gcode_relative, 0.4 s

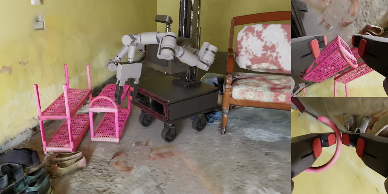R -72 -883 274, -7 -91 -42, 70 25 -67, 3. L 405 38 387, 10 -15 -98, 99 8 9, 106. Camera 1239 1547 1042, -52 -78 -34, -83 56 0

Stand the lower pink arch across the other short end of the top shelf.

T1 G91 G1 X10.2 Y-33.9 Z115.9 A-13.5 B-16.4 C-6.4 S0.0
